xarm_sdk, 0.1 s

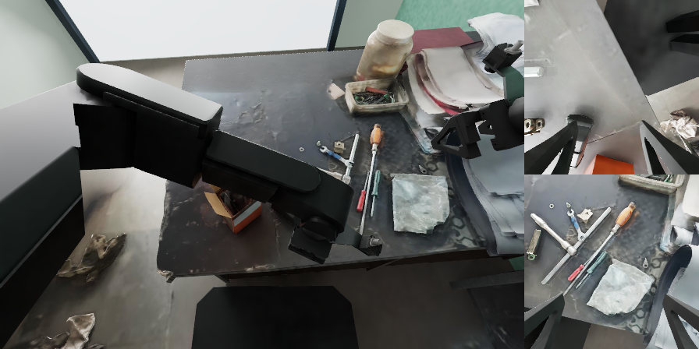R 479 -317 226, 40 14 -90, 32 -95 0, 99. L 348 -64 63, 0 1 -100, -91 42 0, 62. Base. Camera 217 27 547, 50 1 -86, 0 -100 -2
right.set_servo_cartesian([479.0, -317.4, 225.8, -179.8, -25.2, 18.3])
right.set_gripper_position(844)
left.set_servo_cartesian([348.2, -63.5, 62.6, -180.0, 0.5, -115.1])
left.set_gripper_position(526)
base.move(0.0, 0.0, 0.0)

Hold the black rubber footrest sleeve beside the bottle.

right.set_servo_cartesian([478.9, -317.6, 225.7, -179.8, -25.2, 18.2])
left.set_servo_cartesian([354.2, -62.6, 62.4, -180.2, -0.2, -119.0])
left.set_gripper_position(525)
